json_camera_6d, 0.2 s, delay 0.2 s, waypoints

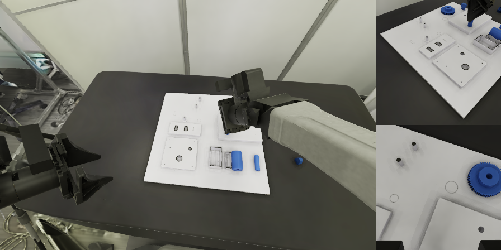R 138 10 534, -12 -4 99, 97 -24 10, 24. L -223 113 409, 68 -20 71, 65 61 -45, 74. Camera 515, -4 -54 -84
{"right": {"position": [0.138, 0.010, 0.534], "rotation": [-0.234, -0.970, -0.065, 0.965, -0.239, 0.103], "gripper": 0.024}, "left": {"position": [-0.223, 0.113, 0.409], "rotation": [0.342, -0.765, -0.546, 0.652, 0.611, -0.448], "gripper": 0.074}}

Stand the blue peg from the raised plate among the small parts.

{"right": {"position": [0.139, 0.016, 0.538], "rotation": [-0.237, -0.970, -0.051, 0.965, -0.241, 0.104], "gripper": 0.027}, "left": {"position": [-0.222, 0.113, 0.408], "rotation": [0.342, -0.766, -0.544, 0.655, 0.609, -0.446], "gripper": 0.074}}
